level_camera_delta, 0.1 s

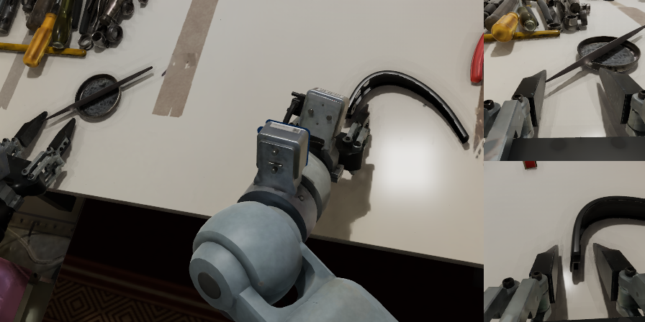R -55 697 372, 31 57 76, 92 4 -40, 33. L -469 700 411, 34 26 91, 94 0 -35, 49. Camera 713, -25 88 40, 96 27 0

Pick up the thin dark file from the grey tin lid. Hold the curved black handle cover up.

R500501501500500501484 L512501480499506500493
